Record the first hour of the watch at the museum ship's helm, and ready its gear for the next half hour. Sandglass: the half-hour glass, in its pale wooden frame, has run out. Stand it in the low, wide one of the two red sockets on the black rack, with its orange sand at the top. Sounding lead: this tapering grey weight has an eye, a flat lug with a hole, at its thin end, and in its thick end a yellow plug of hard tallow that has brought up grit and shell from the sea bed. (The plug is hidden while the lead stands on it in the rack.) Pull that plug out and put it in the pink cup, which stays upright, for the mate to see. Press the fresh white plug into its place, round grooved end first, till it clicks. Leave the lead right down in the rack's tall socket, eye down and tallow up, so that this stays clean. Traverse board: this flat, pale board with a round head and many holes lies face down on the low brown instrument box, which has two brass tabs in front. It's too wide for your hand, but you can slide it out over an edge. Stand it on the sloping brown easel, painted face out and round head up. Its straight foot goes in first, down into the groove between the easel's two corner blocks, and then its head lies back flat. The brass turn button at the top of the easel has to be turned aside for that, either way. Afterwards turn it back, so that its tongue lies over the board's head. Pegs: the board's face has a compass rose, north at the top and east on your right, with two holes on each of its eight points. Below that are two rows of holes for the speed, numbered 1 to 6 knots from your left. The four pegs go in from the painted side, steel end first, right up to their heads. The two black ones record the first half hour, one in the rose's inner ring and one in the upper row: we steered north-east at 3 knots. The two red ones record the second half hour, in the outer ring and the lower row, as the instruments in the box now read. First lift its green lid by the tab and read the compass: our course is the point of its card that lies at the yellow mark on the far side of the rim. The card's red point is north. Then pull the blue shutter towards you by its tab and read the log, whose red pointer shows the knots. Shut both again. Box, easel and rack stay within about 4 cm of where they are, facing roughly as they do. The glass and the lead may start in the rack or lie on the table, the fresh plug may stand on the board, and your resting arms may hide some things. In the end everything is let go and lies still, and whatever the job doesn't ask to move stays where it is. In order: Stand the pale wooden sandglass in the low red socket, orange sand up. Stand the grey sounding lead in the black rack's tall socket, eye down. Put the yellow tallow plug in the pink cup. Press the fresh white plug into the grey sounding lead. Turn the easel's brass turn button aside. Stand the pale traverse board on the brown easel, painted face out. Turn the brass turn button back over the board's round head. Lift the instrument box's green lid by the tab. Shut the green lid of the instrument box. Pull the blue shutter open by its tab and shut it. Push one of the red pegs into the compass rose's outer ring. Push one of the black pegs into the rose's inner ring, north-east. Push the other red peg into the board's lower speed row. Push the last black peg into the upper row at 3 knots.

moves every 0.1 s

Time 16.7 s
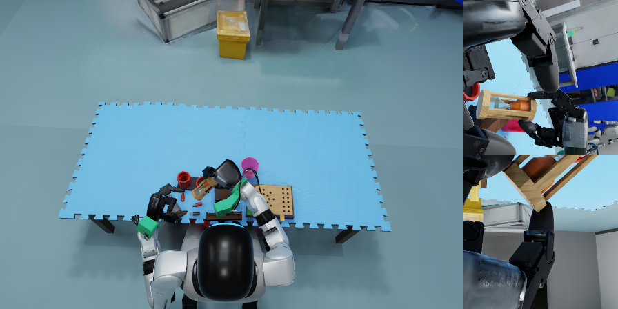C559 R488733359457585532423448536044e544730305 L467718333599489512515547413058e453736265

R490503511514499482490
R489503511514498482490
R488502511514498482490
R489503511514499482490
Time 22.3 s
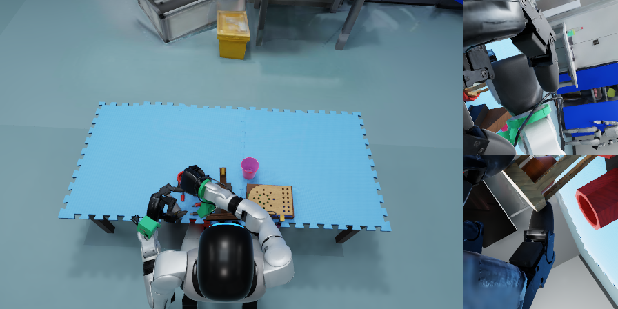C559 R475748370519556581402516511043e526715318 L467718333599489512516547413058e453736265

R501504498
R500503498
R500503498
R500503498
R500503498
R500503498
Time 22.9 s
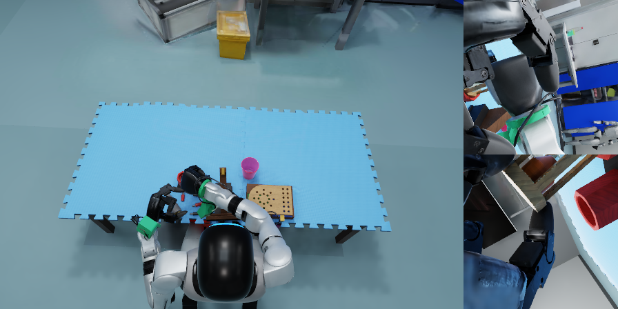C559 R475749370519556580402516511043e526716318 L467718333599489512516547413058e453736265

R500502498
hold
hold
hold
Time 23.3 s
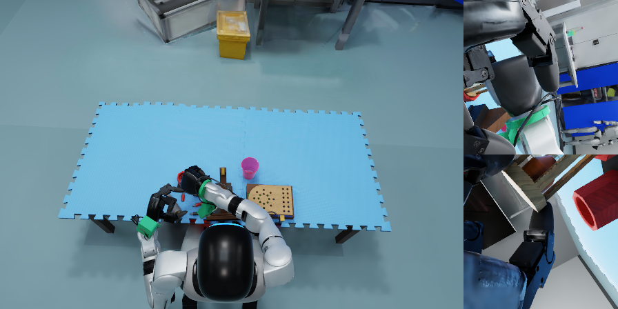C559 R475749370519557580402516511043e527716318 L467718333599489512516547413058e453736265

R501502501497500502490
R503502504494501505490
R505502506492501507490
R505501507492501508490
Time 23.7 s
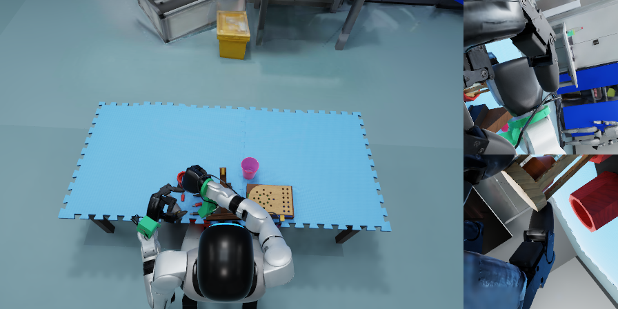C559 R476750371516564576401512511043e527716318 L467718333599489512516547413058e453736265

R505501508493501508490
R506500508493501508490
R505501508495501507490
R504503506496500506490
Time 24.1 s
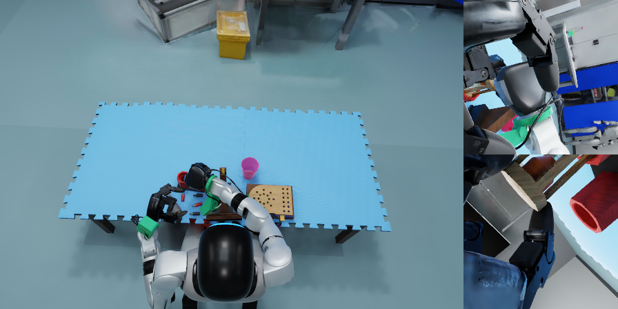C559 R478751373510570570401504510043e527715318 L467718333599489512516547413058e453736265

R503502505498501503490
R502501502
hold
hold
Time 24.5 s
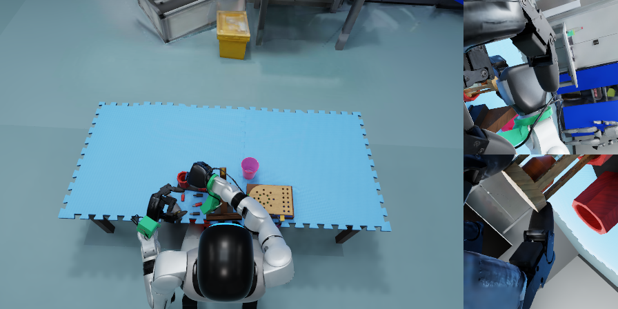C559 R478752373509571570401501511043e526715318 L467718333599489512516547413058e453736265

R501501500500500500525
R501501500500500500525
R500500500500500500521
R501499502500500500514
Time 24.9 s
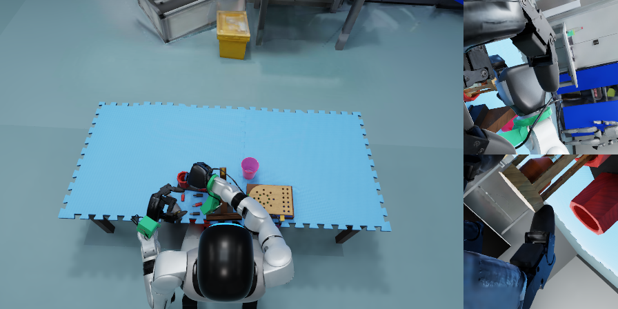C559 R478752373508572569401502511054e526715318 L467718333599489512516547413058e453736265

R501499502500500500510
R501499502501500500508
R500499501501500500506
R500499501501500500505
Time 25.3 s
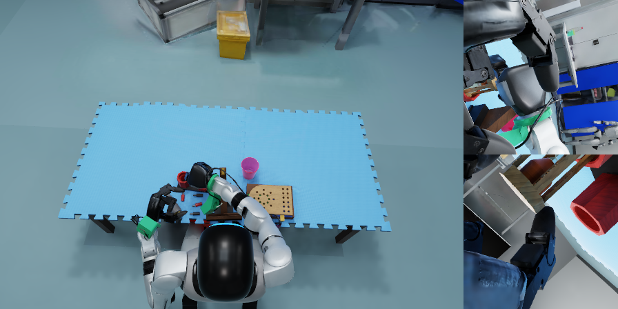C559 R478752373508572569401502511058e526715318 L467718333599489512516547413058e453736265

R500499501501500500505
R500499501500500500505
R500499500500500499505
R500500500500500499505
hold
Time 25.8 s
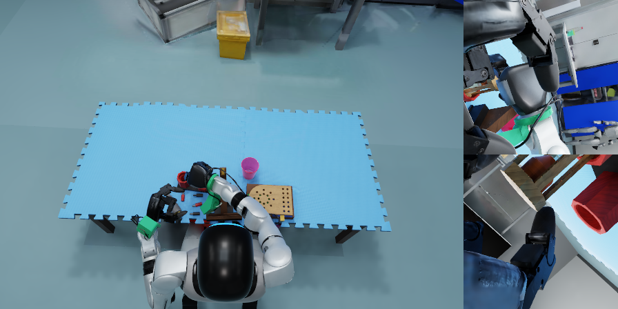C559 R478752373508572569401501511059e526715318 L467718333599489512516547413058e453736265

hold
hold
R500500490
R499500480
R496497473
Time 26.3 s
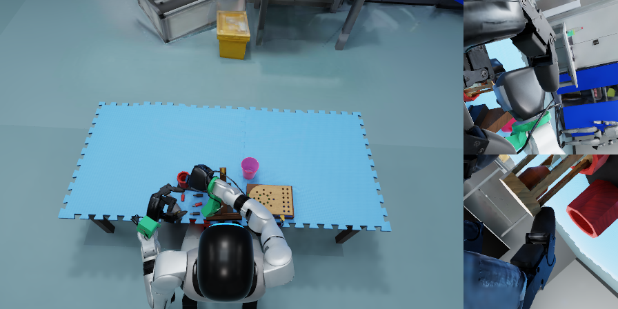C559 R479753369510573568401503511059e530717317 L467718333599489512516547413058e453736266

R493494471502499503500
R496489476502499506500 L499506502502502507500
R498485481502498509500 L498512504504503515500
R503479485502497513500 L497516506505503522500
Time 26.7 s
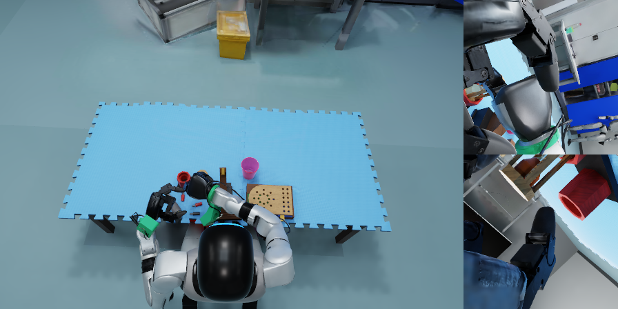C559 R478751362506572569400499510059e536721315 L467719334599495510511549414058e452736267

R507476488501497515500 L497518506506503523500
R514469489502497520500 L497518506506504523496
R517464489502497524500 L497518506506504523500
R520461488502497526500 L496517506506504523500
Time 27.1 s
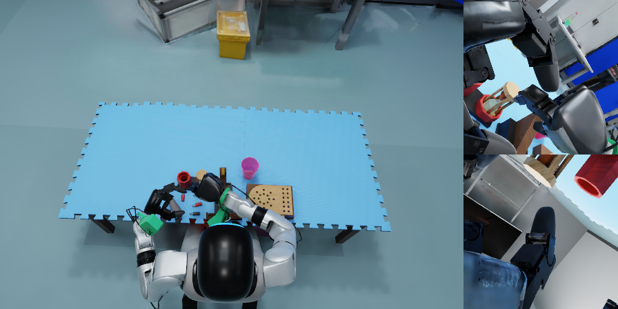C559 R485743358489570571403478506059e548723311 L466726336597524505490557418058e447735272

R520459488502497526500 L496517506506503522500
R514467492502498520500 L496512504504502515500
R515468492502498519500 L496512504504503515500
R518467490502498520500 L496512505505504516500
